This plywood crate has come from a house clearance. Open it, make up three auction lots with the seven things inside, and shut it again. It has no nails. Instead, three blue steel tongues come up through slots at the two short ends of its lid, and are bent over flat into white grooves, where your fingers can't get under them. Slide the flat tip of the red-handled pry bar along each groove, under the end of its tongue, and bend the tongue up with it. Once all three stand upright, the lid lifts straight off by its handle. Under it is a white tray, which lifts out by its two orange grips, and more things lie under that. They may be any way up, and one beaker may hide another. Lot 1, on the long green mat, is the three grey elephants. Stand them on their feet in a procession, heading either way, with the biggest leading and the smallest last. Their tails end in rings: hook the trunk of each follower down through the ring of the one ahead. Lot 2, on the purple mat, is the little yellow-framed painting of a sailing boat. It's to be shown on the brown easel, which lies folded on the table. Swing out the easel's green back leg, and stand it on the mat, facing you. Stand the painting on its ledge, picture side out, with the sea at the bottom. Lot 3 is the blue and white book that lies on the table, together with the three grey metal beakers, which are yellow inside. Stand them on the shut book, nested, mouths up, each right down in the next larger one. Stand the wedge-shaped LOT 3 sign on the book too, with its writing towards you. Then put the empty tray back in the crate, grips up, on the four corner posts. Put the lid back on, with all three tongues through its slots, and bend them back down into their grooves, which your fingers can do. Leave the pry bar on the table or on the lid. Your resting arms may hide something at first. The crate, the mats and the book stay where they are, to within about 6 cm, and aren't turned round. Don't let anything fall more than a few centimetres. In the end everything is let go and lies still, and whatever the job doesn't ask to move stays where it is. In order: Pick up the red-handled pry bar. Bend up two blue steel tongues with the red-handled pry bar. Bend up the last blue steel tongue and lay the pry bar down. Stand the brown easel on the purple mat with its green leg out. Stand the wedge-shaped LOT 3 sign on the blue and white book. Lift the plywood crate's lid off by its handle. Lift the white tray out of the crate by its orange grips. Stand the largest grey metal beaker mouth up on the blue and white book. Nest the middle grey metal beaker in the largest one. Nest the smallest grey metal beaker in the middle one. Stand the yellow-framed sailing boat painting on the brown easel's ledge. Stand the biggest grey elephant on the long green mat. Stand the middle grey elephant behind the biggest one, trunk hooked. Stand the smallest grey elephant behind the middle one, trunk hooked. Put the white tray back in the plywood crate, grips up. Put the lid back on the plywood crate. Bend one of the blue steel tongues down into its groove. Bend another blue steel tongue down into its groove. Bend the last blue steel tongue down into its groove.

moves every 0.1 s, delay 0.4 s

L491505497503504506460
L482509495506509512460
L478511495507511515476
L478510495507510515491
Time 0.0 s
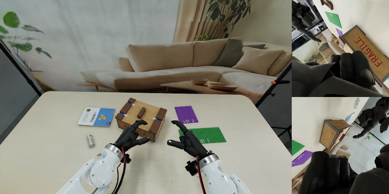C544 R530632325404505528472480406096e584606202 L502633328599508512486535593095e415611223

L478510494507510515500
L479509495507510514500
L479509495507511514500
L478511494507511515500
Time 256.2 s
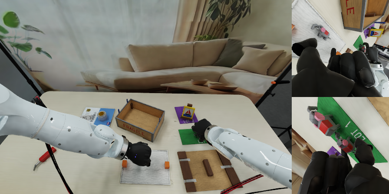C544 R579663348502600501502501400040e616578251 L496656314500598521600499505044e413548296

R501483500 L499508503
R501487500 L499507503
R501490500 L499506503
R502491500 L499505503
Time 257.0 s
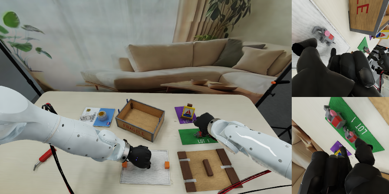C544 R579652348502600502502502400040e618573249 L495665315499598521600500506044e416554297

L498504503
L499501502
hold
hold
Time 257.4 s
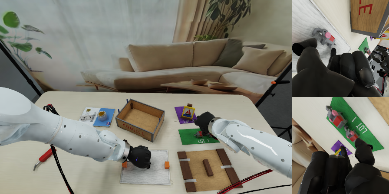C544 R579650348502600502502502400040e619572249 L495667316499598521600500505044e417555297

L500500503
L499500505
L499500504
L500499502
hold
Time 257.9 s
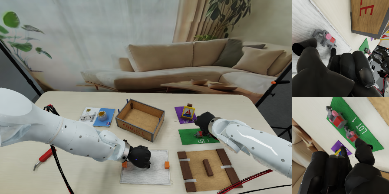C544 R579651348502600502502502400040e619572249 L495668317499598521600500505044e417556297

hold
L500499501500500501467
L500499501500500501467
L501499500500500500491
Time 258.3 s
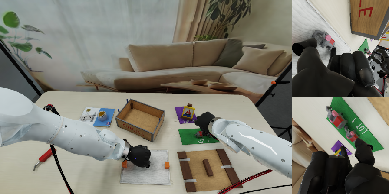C544 R579651348502600502501502400040e619572249 L495668317499598521600500505044e417556297

L500500500499500500491
L500500500499500500491
L500492501
L500484500
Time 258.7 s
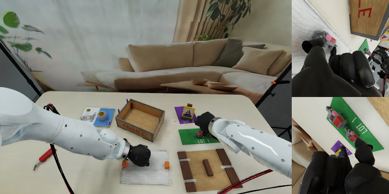C544 R579651348502600502502502400040e619572249 L495667318498598521600500505024e418555297

L500473500
L500467500
L501478501
L502493500
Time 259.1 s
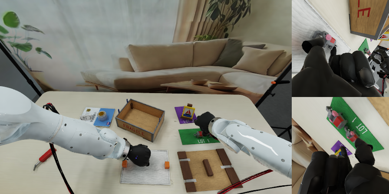C544 R579651348502600502502502400040e619572249 L495664318498598521600501506024e417553297

hold
hold
hold
R494494493503493501500 L504495497504506498490
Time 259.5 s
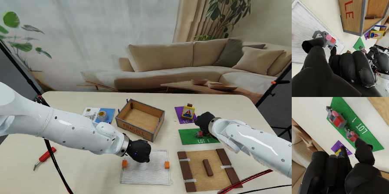C544 R579651348502600502502502400040e619571248 L495656318499598521600500505024e414547296

R488487486506486502500 L509490495509512496490
R487486481507484502500 L510488494510514495490
R487487480507483502500 L510489494509514495490
R487487480507483502500 L510489495509514496490
R487487480507484502500 L510489495509514496490
R486487480507484502500 L510488495510514495490
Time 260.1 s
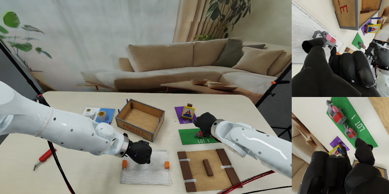C544 R575646344498600509517510402040e622567244 L498653316507595530600496491024e414546297

R486487480507483502500 L510489495510514495490
R487487481507483502500 L510489494509514495490
R488487481506484502500 L510489495509514495490
R487487481506484502500 L509489496510514496490
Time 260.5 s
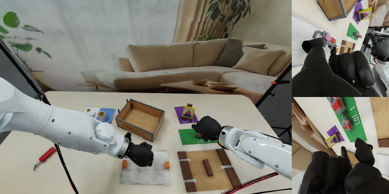C544 R569639336492598520540521411040e624559239 L502648314521589541595492470024e416544297

R486486482507484502500 L509488497510514496490
R487486482507484502500 L510488497510513495490
R487486482507483503500 L510489497510513495490
R487487482507483503500 L509489497510514496490e511492503
